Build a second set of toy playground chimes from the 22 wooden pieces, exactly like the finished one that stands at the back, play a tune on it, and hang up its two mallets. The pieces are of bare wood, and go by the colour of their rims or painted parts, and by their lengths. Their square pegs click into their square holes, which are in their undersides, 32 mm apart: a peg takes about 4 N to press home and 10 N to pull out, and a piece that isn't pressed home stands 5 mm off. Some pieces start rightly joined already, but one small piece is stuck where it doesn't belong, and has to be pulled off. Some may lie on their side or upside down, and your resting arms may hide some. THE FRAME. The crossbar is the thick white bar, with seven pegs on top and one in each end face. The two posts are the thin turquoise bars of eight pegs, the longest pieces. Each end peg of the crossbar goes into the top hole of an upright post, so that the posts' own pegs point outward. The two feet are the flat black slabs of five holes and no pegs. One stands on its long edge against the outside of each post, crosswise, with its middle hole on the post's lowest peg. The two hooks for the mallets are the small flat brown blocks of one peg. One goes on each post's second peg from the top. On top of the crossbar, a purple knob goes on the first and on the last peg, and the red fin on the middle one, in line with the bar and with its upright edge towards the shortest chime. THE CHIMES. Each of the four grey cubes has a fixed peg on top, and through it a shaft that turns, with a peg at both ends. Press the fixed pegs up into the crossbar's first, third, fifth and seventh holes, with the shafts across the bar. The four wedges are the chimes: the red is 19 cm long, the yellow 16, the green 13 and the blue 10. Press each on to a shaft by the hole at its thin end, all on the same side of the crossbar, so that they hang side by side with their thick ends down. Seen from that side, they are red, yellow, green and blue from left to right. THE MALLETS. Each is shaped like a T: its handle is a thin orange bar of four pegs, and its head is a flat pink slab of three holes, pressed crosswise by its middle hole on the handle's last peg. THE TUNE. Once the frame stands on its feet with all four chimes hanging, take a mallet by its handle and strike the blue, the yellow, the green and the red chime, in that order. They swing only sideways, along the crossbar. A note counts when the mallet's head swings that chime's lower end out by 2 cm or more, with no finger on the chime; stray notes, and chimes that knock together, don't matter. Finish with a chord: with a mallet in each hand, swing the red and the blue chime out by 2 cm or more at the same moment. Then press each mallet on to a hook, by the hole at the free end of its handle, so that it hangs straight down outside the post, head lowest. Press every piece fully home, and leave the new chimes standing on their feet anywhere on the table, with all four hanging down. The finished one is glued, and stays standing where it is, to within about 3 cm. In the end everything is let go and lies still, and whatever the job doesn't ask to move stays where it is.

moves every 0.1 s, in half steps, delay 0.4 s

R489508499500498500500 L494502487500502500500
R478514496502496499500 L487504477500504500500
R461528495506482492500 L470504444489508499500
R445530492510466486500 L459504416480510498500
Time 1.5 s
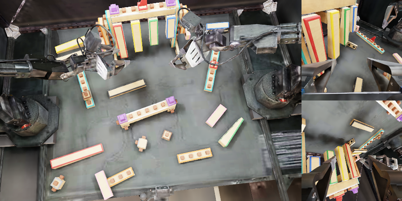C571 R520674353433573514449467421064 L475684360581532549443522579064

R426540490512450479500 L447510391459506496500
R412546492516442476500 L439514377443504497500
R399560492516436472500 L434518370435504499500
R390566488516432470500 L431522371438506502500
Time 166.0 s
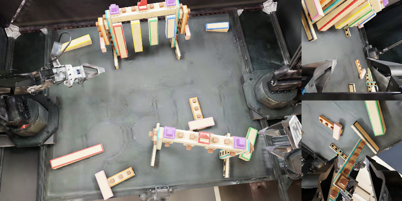C571 R586683283444582511552545427054 L453684347578539548448584516063

R523582528509486434500 L439556592442436516500
R522572523501492441500 L440554590445438517500
R519562515495496456500 L441554587444436515500
R516556510492498467500 L442554583442436514500
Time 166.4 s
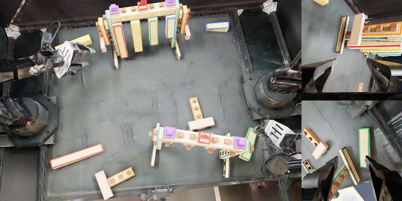C571 R590699289477595522582531451054 L441692365553563557447577464063

R511538507494502481500 L445554578443436511500
R504518501495504491500 L445554573442434510500
R504506499 L453552565445436511500
R503502497 L456550555447438510500
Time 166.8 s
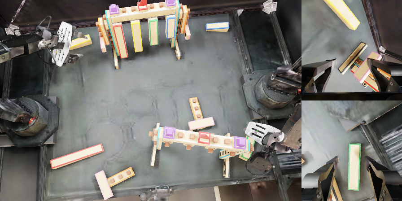C571 R592711293506597524591504459054 L430700380527584547467554423063

R504502499 L468544539453448510500
L472540530457454511500
L483540518468466510500
L486546510473474508500
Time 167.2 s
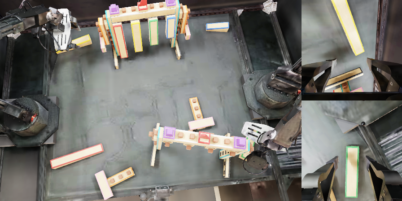C571 R592714294512597522591499459054 L422707393508597524501524403063

L491534505485486505500
L494520500490492503500
L497510497494498502500
L496510495
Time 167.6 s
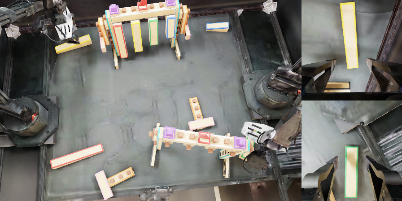C571 R593715294512597522591498458054 L418713398499600503526503404063

L496510495
L496510495
L499506496
L499504498
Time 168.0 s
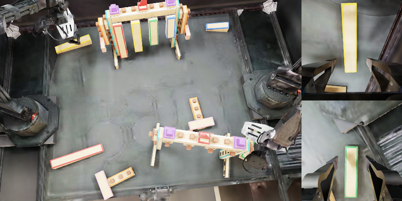C571 R593715294513597522591497458054 L417715398498600499530500405063

hold
hold
hold
hold
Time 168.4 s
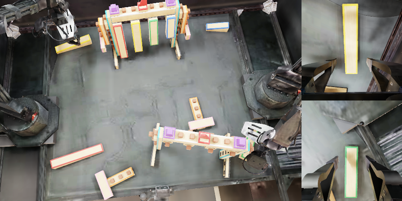C571 R593715294513597522591497458054 L417716398498600498531499405063

R501510502 L499510498
R501518504 L500516500
R502526506 L500528500
R502528508 L499530496
R502526508 L498528494
R504522507 L495528491
R502520508 L495524491
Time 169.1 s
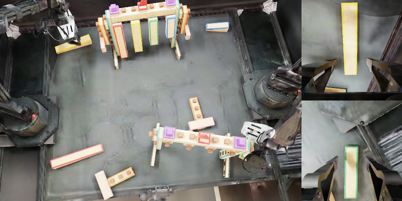C571 R593716294512597521591497458054 L417718399498600498531499405063

R502520508 L495524491
R502520506 L496526489
R502518508 L496522489
R502510506502500499491 L496514489498498501488
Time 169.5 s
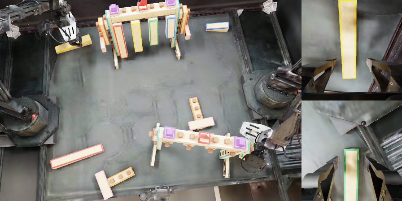C571 R593720294512597520591497458054 L417721399498600499531499405063

R502506506502500499491 L496510489497500503488
R502504506504500499495 L496508489496500501493
R502504506 L496506489
R501502504 L497506490
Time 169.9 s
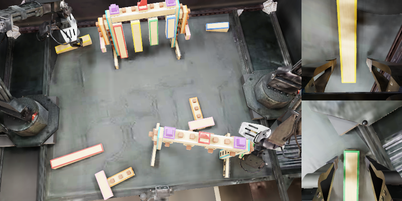C571 R593723295512597520591497458052 L417724399498600499531499405061

R501502504 L497504490
R501502504502500499492 L498504494500502500488
R501502502500500500492 L501502497500502500488
R500500500500500500495 L500500500500500500493
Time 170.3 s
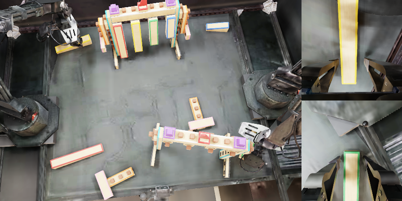C571 R594723295512597521591497458046 L417725399498600498532499405052

hold
hold
hold
R500500500500500500462 L500500500500500500460
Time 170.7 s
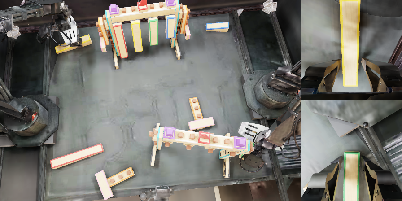C571 R594723295513597521591497458038 L417725398497600497532498405041

R501500502500500500462 L500500500500500500460
R500500500500500500470 L501498502500500500470
R499500498500500500470 L502500499500500500470
R500500500500500500470 L500500500500500500470
hold
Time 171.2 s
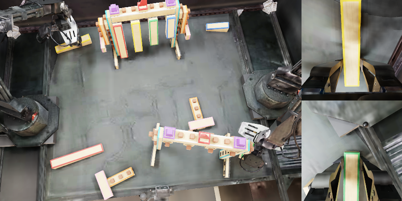C571 R594723295513597521591497458031 L417725398497600497532498405031

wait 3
R500486500 L502484499
R500474500 L502466499
R505448503489498505490 L500444487502516499490
R506432500478496511490 L502426480504530499490
R512418505460498519490 L505420456504552499490
R517414507446500523490 L508424432502568499490
R508414504441524518490 L514430418502578499490
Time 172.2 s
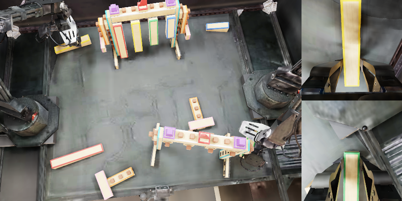C571 R594721296513597522591498458031 L416723397497600496531497405031

R497416503442546510490 L515436412502582499490
R484430503458568492490 L517446407501584502490
R479444498468576478490 L521454406501586502490
R475452493474578470490 L523466405501588502490
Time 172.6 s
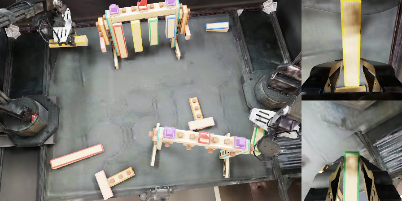C571 R596706298502600497590497458031 L417711390497600498498498400031

R467448487473578468490 L527474406500588500490
R462448485475576466490 L530482407500586500490
R455450484474574464490 L532488408500584500490
R449454484473572460490 L537498409501586502490
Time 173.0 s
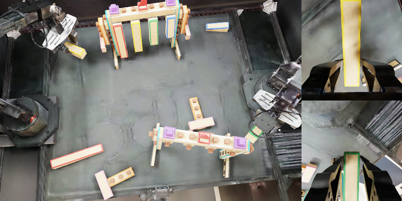C571 R594697301501596474567480428031 L420702374497600501447499415031

R443456486471570459490 L540504412501586502490
R439458485467568456490 L543510416500588500490
R435458487465566454490 L546514419500588500490
R429462488462560451490 L550520424500586500490
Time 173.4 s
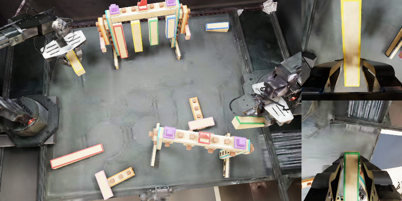C571 R589690301505591459520459411031 L427698359498600503411499455031

R426460490458558452490 L555524427500586500490
R422462491454554452490 L559530434501586502490
R420464493451550450490 L560534437501586502490
R415466497447544450490 L568536448500586500490
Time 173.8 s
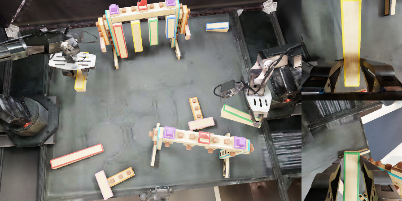C571 R581686301509580441469445422031 L435700344499600504400499508031

R414468499445542450490 L576532455501586497490
R410470501441540451490 L582532462501586497490
R411470503439536452490 L586532467501586497490
R407472504437534452490 L587536477501584497490
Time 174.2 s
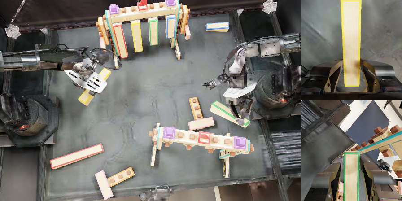C571 R570683300509558419429447454031 L445705332500600503419498558031

R408474506435532453490 L590536485501584496490
R411476504437530459490 L589530496499578496490
R414478506440528462490 L586528501499572496490
R412482500447518472490 L577522505501562496490
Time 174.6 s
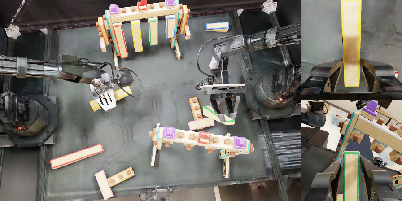C571 R557681300501525403407465490031 L458712325502600503461498592031

R408484493453512483490 L571518507501554496490
R428488472472502496490 L556518506501538496490
R452490454487496506490 L541520504501526496490
R474488464494496508490 L528524502501512496490
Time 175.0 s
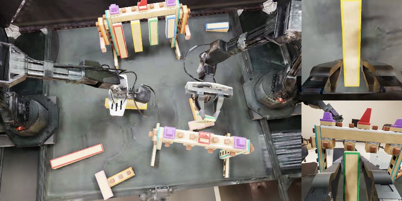C571 R543680301485491402401494515031 L470718324502600501509499600031

R488488481497498505490 L521526502501506496490
R494488495 L517514501
R495488497 L515504500
R496488499 L515500500
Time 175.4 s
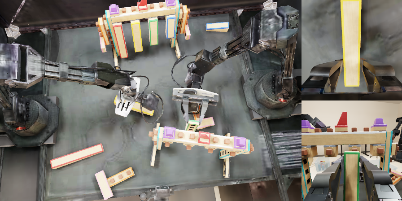C571 R533680296482477404402502518031 L477723324503600500531499595031

R496486499 L513502500
R497488499 L515500500
R499490498 L513502500
R501492497 L513502500
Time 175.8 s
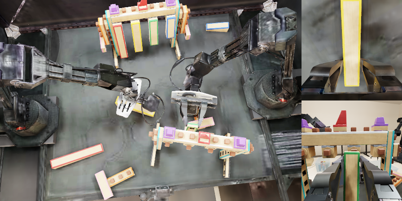C571 R532680295483476404402502517031 L478725324503600500532499595031

R501494497 L512500498
R501496497 L513500500
R501496497 L513502500
L512502498
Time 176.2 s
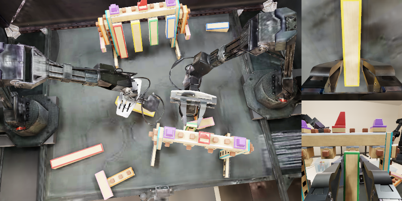C571 R531679295482476405402501518031 L478725324503600500532499595031

L512502498
L512502498
L513500500
L504500501499500498490
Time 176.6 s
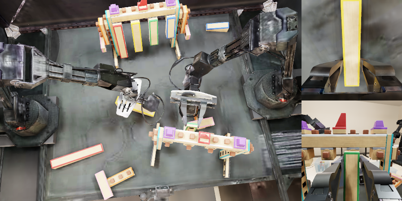C571 R531679295483475405402500518031 L478725324503600500532499595031

L497496499500500500490
L499496498500500500534
L499496498500500500534
L500496500500500500529
L502496499499500498509
L501498497
L504496499
L504496499
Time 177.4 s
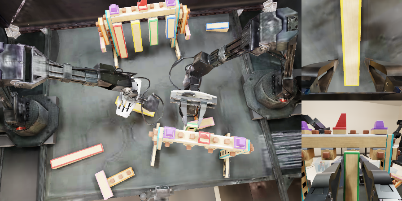C571 R531678294483475405402500517031 L477725324502600500532499595059

L504496499
L502496499
L504482501
L502470499
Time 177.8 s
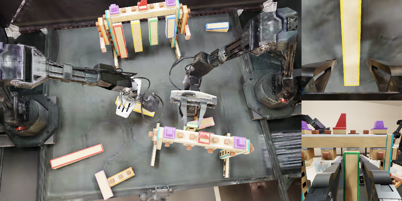C571 R531678294483475405402500517031 L477725324502600500532499595063

L504448499
L507430496501498496500
L519412488498496488500
L526402475497494482500
L534388460495494478500
L537378451495494478500
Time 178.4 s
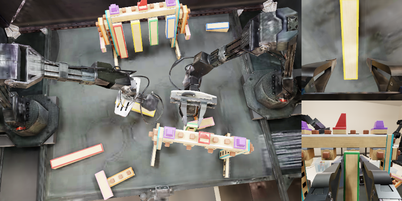C571 R531678294483475405402500517031 L476720324502600500532500595063

L541370443495494478500
L542366441495494478500
L544366438496494480500
L547366435496494480500
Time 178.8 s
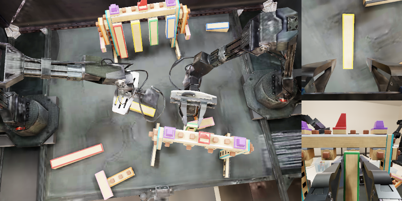C571 R531678294483475405402500517031 L480704320511599498529499596063

L552370432495496478500
L554372431495496478500
L561378427495494478500
L571388424495492478500
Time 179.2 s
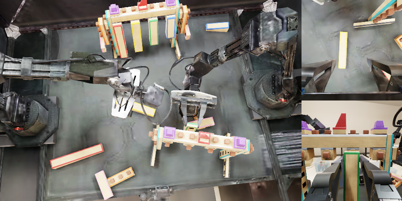C571 R531678294483475405402500517031 L486681310522597496525498597063

L586420421495494476500
L597442420497494476500
L598486432497492476500
L592520444495494478500
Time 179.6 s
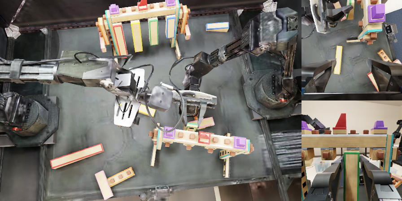C571 R531678294483475405402500517031 L495659298535594494521498598063

L577542466497494484500
L563550480498496488500
L541532489500498492500
L520518492
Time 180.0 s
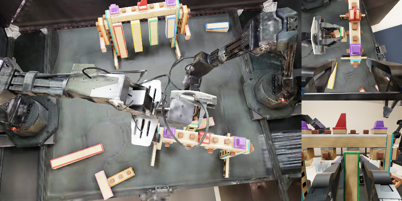C571 R531678294483475405402500517031 L510652286547588493517499599063

L508512493
L505510494
L505510494
L505508496
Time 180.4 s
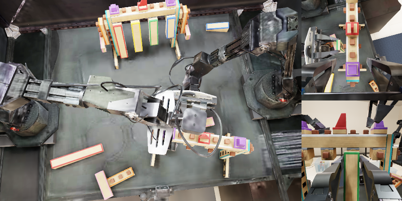C571 R531678294483475405402500517031 L518657283553584493515499599063

L503510497
L501506497
hold
hold
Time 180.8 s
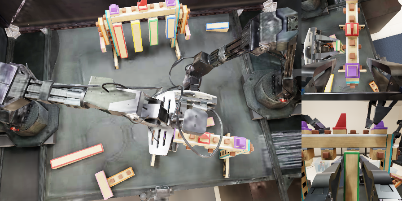C571 R531678294483475405402500517031 L519658283553584493515499599063

hold
L500496500
hold
hold
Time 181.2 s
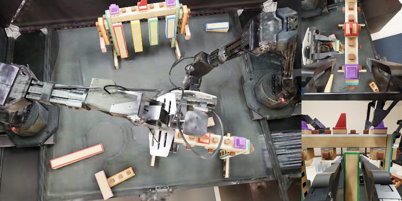C571 R531678294483475405402500517031 L519659282553585493515498599063

L504506501
L510512499
L515526500
L516532499
L516530499
L515524502
L511520501
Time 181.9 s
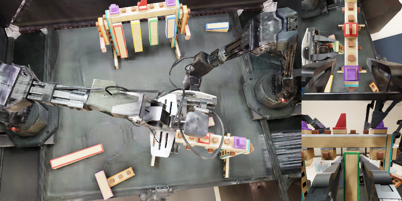C571 R531678294483475405402500517031 L520660282553584493515499599063

L507516502
L503508503500500500488
L502502506498498501488
L499502504498498501493
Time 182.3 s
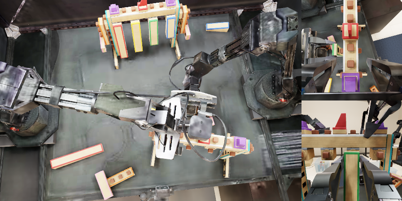C571 R531678294483475405402500517031 L523665281553584493515498599063

L501500504
hold
hold
L501498502500500500488
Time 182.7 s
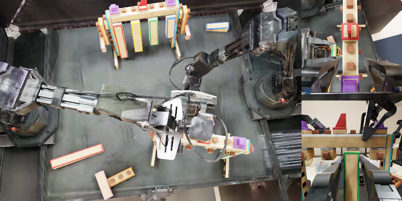C571 R531678294483475405402500517031 L524666281553584493515499599053

L501498504500500500488
L499500504500500500493
hold
L500498506
L501498504
